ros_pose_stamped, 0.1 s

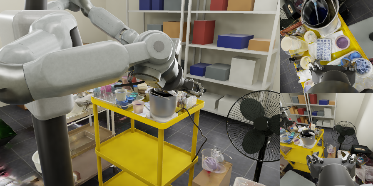R 297 -447 274, 76 31 -57, 40 -92 3, 89. L 532 62 111, 16 -19 -97, -93 29 -21, 89. Camera -266 -900 536, 60 73 -34, 77 -63 0
right_pose: {position: {x: 0.2966, y: -0.4468, z: 0.2735}, orientation: {x: -0.867, y: -0.188, z: -0.454, w: 0.082}}
right_gripper: {position: 0.0894}
left_pose: {position: {x: 0.5316, y: 0.0620, z: 0.1109}, orientation: {x: -0.584, y: 0.803, z: -0.122, w: 0.009}}
left_gripper: {position: 0.0889}

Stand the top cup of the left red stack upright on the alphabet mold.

left_pose: {position: {x: 0.6034, y: 0.1208, z: 0.1259}, orientation: {x: -0.596, y: 0.792, z: -0.129, w: 0.018}}
left_gripper: {position: 0.0890}
